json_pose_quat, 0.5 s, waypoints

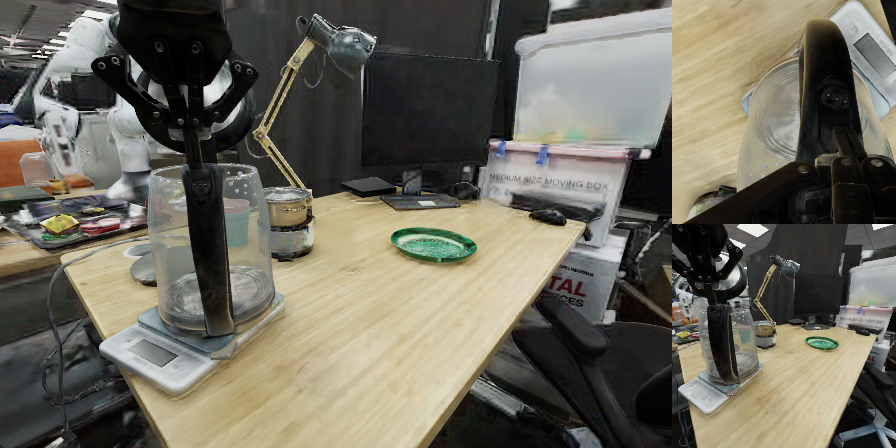R 337 -170 254, 14 12 -98, -71 70 -1, 0. Camera 111 -432 293, 85 42 -32, 44 -90 2
{"arm": {"position": [0.337, -0.170, 0.254], "rotation": [0.086, -0.385, 0.918, 0.029], "gripper": 0.000}}

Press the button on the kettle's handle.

{"arm": {"position": [0.328, -0.186, 0.321], "rotation": [0.120, -0.378, 0.916, 0.051], "gripper": 0.055}}
